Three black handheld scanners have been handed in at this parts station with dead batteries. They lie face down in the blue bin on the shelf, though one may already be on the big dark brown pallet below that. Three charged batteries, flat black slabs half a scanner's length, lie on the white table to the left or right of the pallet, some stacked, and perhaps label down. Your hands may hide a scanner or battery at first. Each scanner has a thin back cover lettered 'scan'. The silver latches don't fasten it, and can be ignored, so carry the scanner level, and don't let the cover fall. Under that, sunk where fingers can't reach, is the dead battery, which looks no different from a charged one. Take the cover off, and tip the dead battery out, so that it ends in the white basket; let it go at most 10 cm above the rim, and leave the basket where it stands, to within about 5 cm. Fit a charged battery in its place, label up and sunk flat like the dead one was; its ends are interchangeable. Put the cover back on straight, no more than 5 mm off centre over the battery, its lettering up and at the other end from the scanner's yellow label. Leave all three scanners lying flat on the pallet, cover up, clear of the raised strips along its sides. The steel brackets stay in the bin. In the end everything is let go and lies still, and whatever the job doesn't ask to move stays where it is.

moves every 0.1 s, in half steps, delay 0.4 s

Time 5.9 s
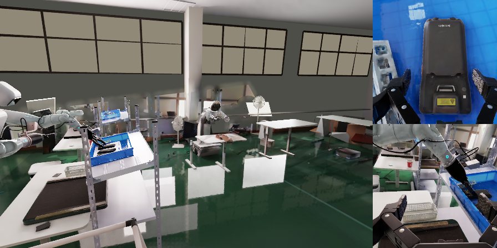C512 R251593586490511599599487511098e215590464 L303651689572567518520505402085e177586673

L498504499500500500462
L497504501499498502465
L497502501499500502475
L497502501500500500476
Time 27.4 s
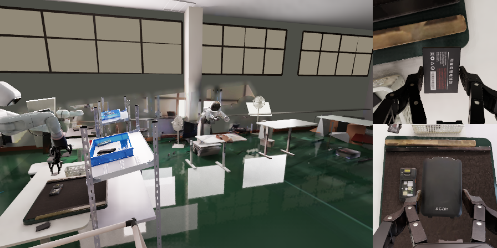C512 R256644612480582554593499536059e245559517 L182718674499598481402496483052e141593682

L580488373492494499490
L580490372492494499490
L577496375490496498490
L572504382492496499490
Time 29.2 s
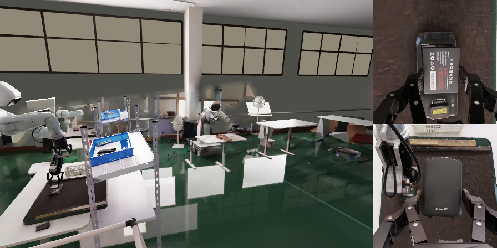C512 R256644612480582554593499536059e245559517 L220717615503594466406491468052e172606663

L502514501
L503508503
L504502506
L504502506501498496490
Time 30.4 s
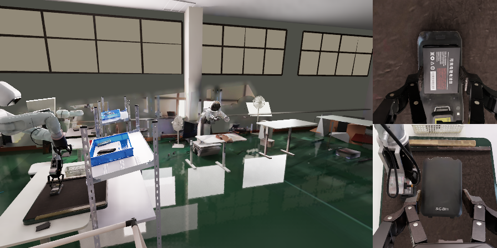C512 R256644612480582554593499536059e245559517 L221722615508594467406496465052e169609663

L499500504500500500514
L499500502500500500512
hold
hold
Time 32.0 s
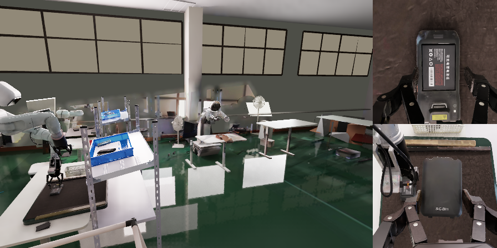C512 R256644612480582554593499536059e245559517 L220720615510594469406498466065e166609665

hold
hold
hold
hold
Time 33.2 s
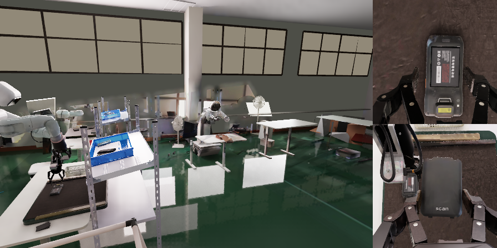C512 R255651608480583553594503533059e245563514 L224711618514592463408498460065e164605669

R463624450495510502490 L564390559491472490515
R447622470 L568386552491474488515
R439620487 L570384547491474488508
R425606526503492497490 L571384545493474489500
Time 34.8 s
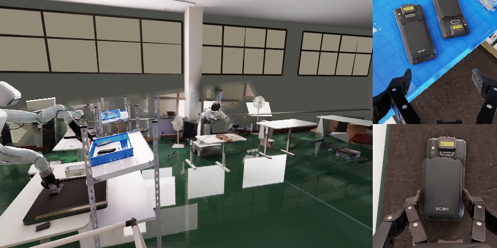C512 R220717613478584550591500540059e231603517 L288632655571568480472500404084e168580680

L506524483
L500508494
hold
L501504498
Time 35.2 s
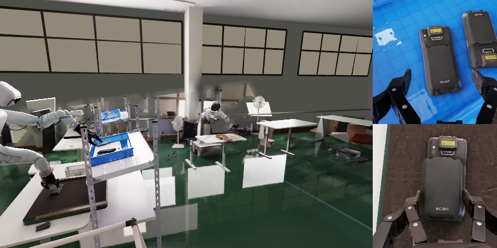C512 R220717613478584550591500540059e231604516 L305638659579561493487505401084e174586674

L499504497
L499504497
hold
hold
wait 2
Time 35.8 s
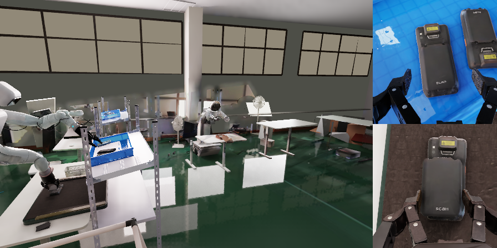C512 R220717613478584550592500540059e231604516 L305640657579561493487505401084e175588673

R504510506499504497490 L510516502502490501500
R507518509498506495490 L520532503503482503500
R503522510 L527548489503484503500
R502522507499502497490 L533554484501486503500
R501516503 L530552487499494502500
R501510504 L526542488
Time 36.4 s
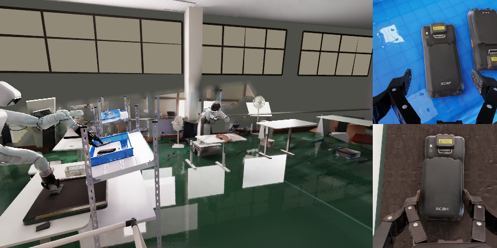C512 R221719613480585549593500538059e230604517 L307642660579561498493506400084e176589672

R502506501 L516526497
L506518500
L503508499499500502495
L499504502
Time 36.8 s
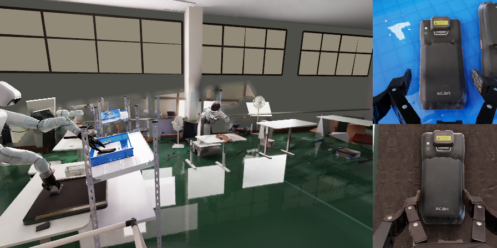C512 R221723614482585549593499537059e229606519 L313651658578562505500507400084e182594665

L499500502500498500462
L499498502500498500465
L498500499500500500475
L498500499500500500476
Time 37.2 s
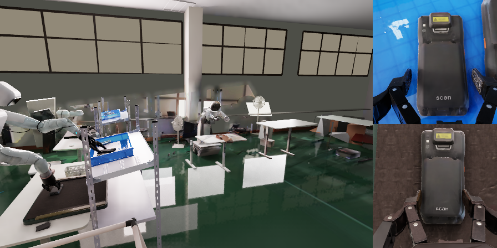C512 R221723614482585549593499537059e229606520 L314654658578562504500507400083e183594663

L498500499500500500476
hold
hold
hold
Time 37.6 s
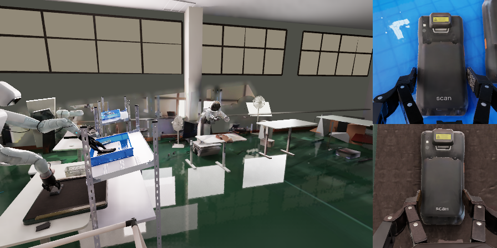C512 R221723614482585549593499537059e229606519 L314653658578562505501507400070e183594663

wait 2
L497486501
L496472501500502500490
L494444498500508500490
L494418498501512498490
L491396501501516496490
L483392500501518496490
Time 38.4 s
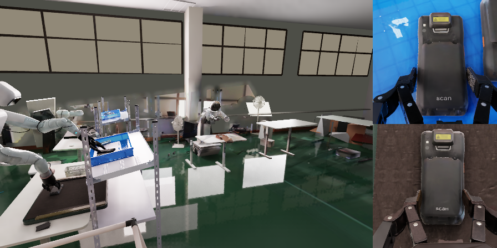C512 R221723614482585549593498537059e229606519 L313653657577563504500506400070e183594664

R500500500500500500506 L458408493498524499490
L437426486497530503490
R500500500500500500514 L418452485498530506490
L412466483498528506490
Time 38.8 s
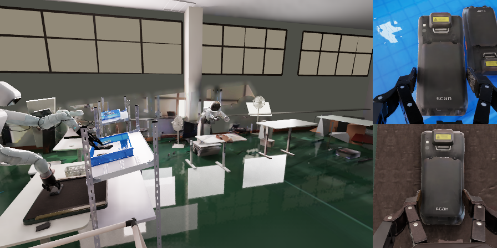C512 R221723614482585549593498537059e229606519 L309641654576565496489506401070e181586669

R500500500500500500509 L407488475500528506490
R500498500 L406498471501528504490
R501488498 L409516469501528504490
R501478496 L410534472501528504490
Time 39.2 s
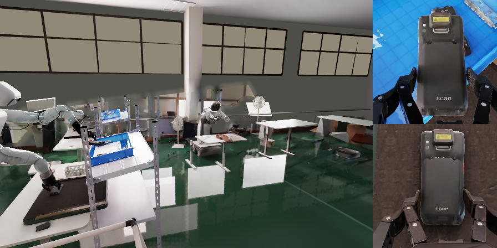C512 R221723614482585549593498537066e229606519 L294630648570567477466503406070e175578676

R494458481504496501500 L424558475502524505490
R483442464506492506500 L436574477502520505490
R470422440509488512500 L452592479500516506490
R464406430511484517500 L469600480500510506490
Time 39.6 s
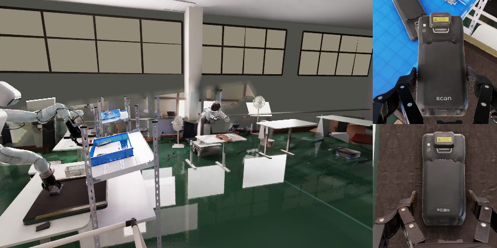C512 R220721614482585549593499536072e229605518 L275632640561570463446503416070e167578681

R471392428508482518500 L481608482500506506490
R485380435505484515500 L485610477501508504490
R516370457504486506500 L484610473501508504490
R541372470500486500500 L481608465499508504490
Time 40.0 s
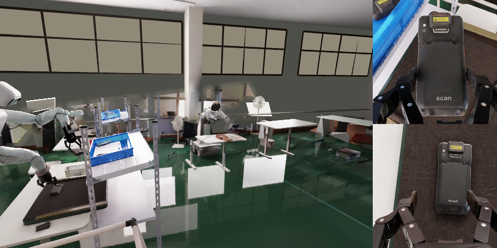C512 R215708606473581552590501544072e233599507 L263648636553573456434503425070e162584681

R571388502495492492500 L468590448499516504490
R591406524491500484500 L455574435499520504490
R600442547488504481500e528446576 L449534422495524502490
R606476555485508482500e522460599 L447506417494528500490
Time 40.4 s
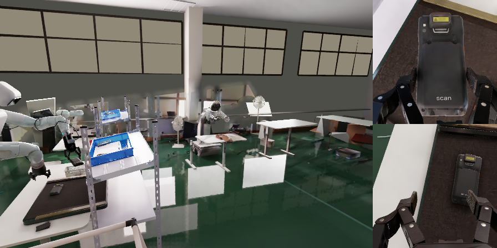C512 R214684594461576551584507555072e236588497 L260669632548575455429502429070e161593678

R589500553486510486500 L454486426494524498490
R574510548487510489500 L462482440496520499490
R536512524491504495500 L478486467498512499490
R508502507 L495494490
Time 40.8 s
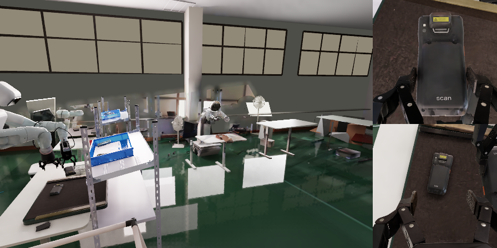C512 R234668601470583546585502553072e243574507 L250681620539575447419500441070e161599675

L508492496
L505494498
L505494498
L505494498
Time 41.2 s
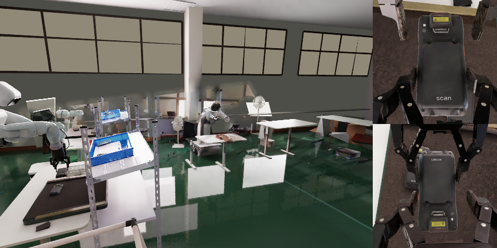C512 R246668608477588542588500548072e244570522 L243680611532574442413499451070e161599674

L505496498
L503498497
hold
hold
hold
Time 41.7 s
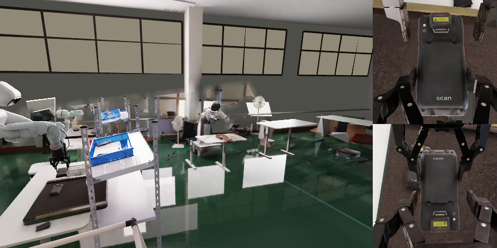C512 R246669608477588541587500549072e244570522 L244679611533574442413500451070e161599674

R497516501501502503500
R497534503
R494542504503502503500
R495538507
R499526504
R501514504
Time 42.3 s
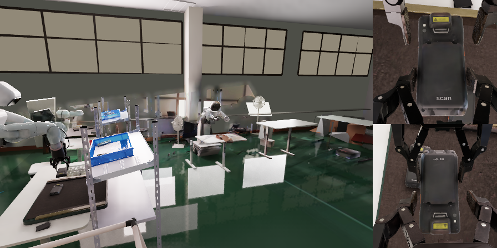C512 R246670608477588542588500548072e244571522 L244679610533574441413500451070e161599674

R501506503
R500504500
R500502500500500500478
R500502500500500500478
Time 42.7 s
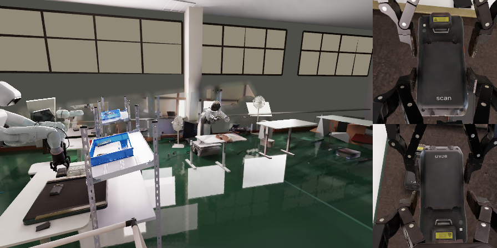C512 R245677609476587543588501548072e243576522 L244679610533574441413500451070e161599674

R500502500500500500485
R500502500500500500491
R500502500500500500491
R500502500500500500491
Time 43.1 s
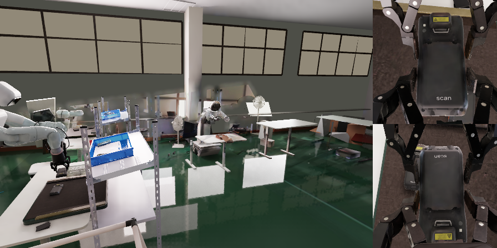C512 R245677609476587543588501548065e243576523 L244679610533574441413500451070e161599674

R501490498
R501478496
R509454488
R515438482
R520434456
R519438430502502501490
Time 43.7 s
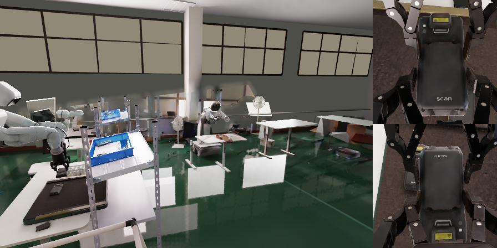C512 R245677609476587543588501548059e243575522 L244679610533574441413500451070e161599674

R517486406500506500490 L500512536497482508490
R517532400498508499490 L501524568493466512490
R511588417492508499490 L499532610490446522490
R510620444488508498490 L496532628485434531490
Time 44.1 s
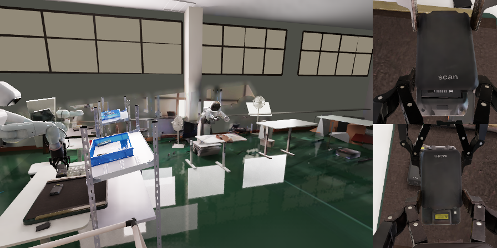C512 R248665602476587543588501548059e244570516 L244679610533574441413500451070e160599675

R498634463490506498490 L500522642482426532490
R496636469492506497490 L503514646480420533490
R481634481501504496490 L503510646476418532490
R469632491508502495490 L501508645473416528490
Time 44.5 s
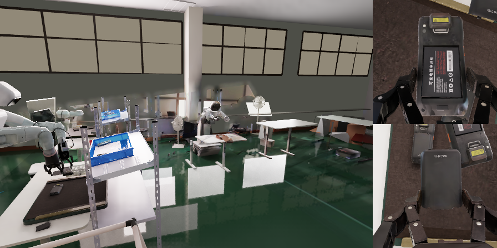C512 R250676585479589541590502544059e242574503 L246682624540574447431486429070e155599677

R468616512509508499490 L501504645470414525490
R472600530508512503490 L495504643466412524490
R486574533505510504490 L488504638462412518490
R491558520502506505490 L487504636460412511490
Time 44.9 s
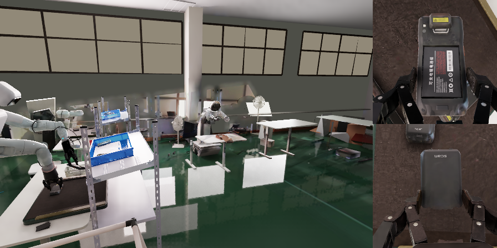C512 R248704580482590539591500542059e238588503 L248684652550577460487461409070e149596680

R501536509 L478510632458412504490
R495522507 L471514628457412495490
R498508506 L461520614460414488490
R501500504 L451530601466416483490
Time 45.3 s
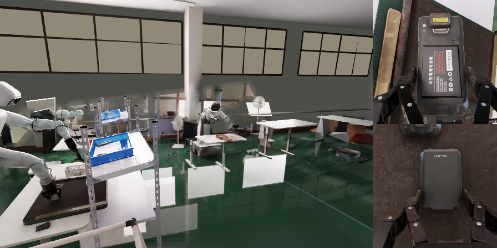C512 R243724583483588544593500537059e231602506 L249683679561575474547440435070e142594682

R499500502500500500517 L449538565474422484490
R499498502500500500517 L448546539479424488490
R499498502500500500512 L468540507470432483490
L484524503461434473490e482538472
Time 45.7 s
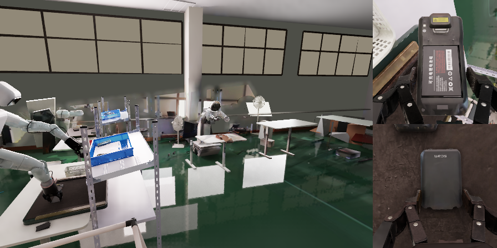C512 R243728584483588544593500536059e229605510 L249681703576565493564424489070e131596681

L490532492448446466490
L494542475436454460490
L478558477424456458490
L470566472418458456490
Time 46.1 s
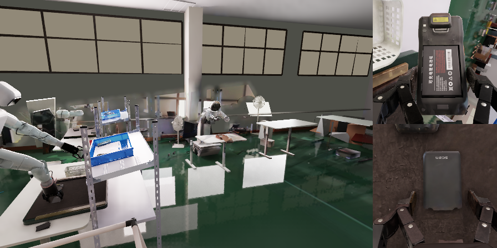C512 R243728584483588544593501536074e229605510 L243686715579555527541419542070e117600676

L478550473419462454490
L489532483423466455490
L495514502440472461490
L497504508452478468490
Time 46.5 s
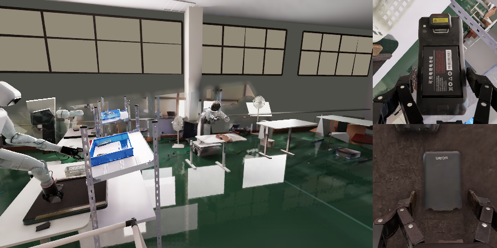C512 R242728584483588544593501536074e229605510 L242688717584543533498441581070e115620657

L502500501474490482490
L505500498493500495490
L505496498
L503496499
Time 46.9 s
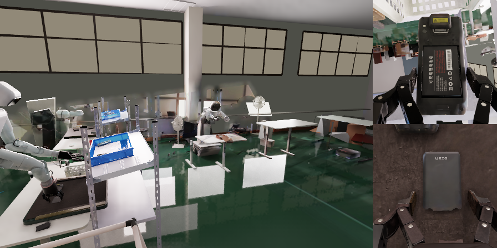C512 R243728584483588544593501536074e229605510 L239694716587535534468487594070e121629645

L501498496
L501498496
L501498496
hold
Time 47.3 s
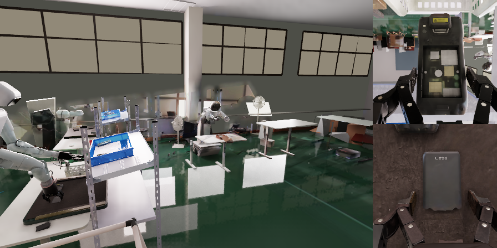C512 R243728584483588544593501536074e229605510 L239695717588533535463501593070e123630645

hold
hold
hold
R504480489497506501500 L505490474519516505490
